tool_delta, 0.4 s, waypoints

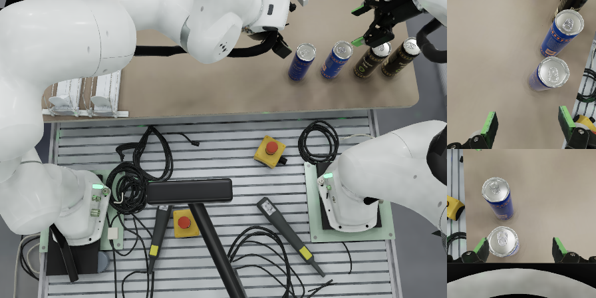R 335 807 503, -52 85 5, 10 0 100, 80. L 146 829 483, 48 86 16, 47 -10 -88, 80. Camera 992, 1 97 23, 100 -1 0

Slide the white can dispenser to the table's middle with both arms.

R626501578491500516501 L387422436506497472501
